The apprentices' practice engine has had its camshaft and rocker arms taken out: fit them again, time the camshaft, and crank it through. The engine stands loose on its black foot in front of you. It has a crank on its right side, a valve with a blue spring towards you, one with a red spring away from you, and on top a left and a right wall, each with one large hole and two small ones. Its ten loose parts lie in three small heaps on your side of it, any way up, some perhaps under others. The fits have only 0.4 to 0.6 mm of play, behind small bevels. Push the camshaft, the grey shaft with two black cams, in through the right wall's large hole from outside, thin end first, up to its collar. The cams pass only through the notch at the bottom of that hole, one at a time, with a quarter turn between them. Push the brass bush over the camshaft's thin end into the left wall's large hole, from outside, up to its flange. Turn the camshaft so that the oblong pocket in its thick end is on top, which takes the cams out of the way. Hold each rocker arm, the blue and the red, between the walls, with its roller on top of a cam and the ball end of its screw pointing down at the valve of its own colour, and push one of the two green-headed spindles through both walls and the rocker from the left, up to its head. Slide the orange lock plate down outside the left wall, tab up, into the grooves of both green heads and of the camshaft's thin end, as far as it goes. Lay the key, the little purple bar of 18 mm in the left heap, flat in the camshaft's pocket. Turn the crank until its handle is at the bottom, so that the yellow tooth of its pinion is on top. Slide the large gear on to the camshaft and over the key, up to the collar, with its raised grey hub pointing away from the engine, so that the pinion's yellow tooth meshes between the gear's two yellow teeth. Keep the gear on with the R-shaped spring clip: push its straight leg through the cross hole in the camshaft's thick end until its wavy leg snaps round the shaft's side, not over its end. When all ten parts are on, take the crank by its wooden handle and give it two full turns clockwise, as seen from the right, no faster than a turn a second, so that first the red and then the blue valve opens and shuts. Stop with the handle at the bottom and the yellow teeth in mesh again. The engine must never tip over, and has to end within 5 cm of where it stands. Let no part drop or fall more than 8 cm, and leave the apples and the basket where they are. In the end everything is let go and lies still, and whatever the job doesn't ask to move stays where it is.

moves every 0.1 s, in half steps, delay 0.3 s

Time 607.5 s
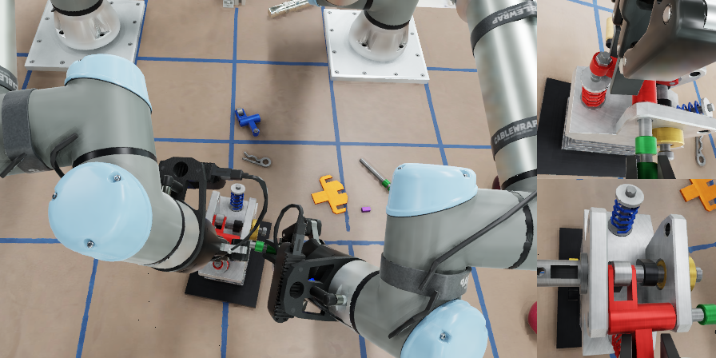C560 R494655308530593523595474483021 L511655310453571553515447584016

L479500504
L482500504
R504500501 L484500504
R500500500 L500500500
hold
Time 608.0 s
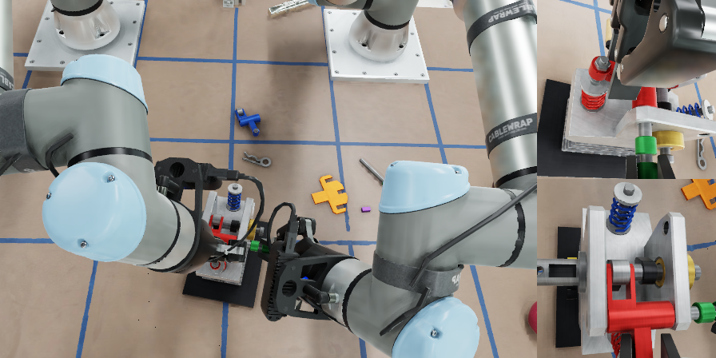C560 R493655307530593523595474483021 L509655310453571553514447584016

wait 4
L499502499501498499490
L497502497
L493502499
L490502498
L486502500
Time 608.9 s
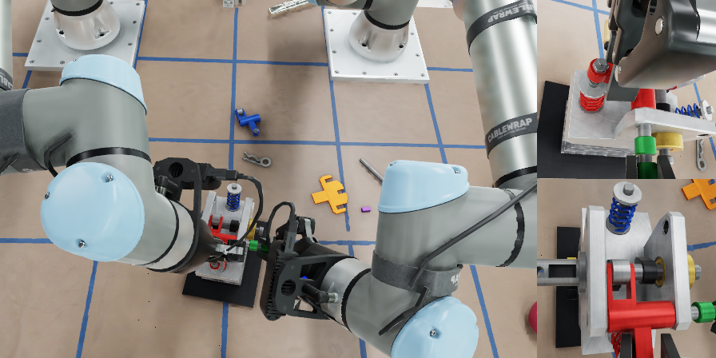C560 R493655307530592523595473483021 L509654310453571553514447584016

L482502501
L484502501
L489500500
L493502499
L496502499
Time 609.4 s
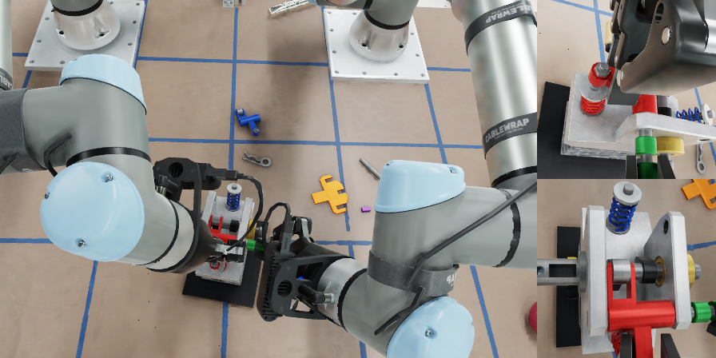C560 R493655307530593523595473483021 L508654310453571553513447583016

L496502499
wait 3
L499502499
L503502497
L506502497500500503490
L509502497
L509502497
L507502499
L507502499
L504502499
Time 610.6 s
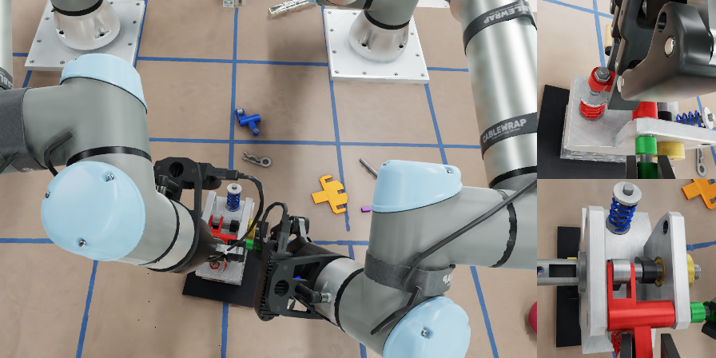C560 R493655307530593523595474483021 L507654310453570553514447583016

L503502500
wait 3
L500500500
L499500499497498500490
L494500500
L492500500
L492500500
L492500500
L494500500
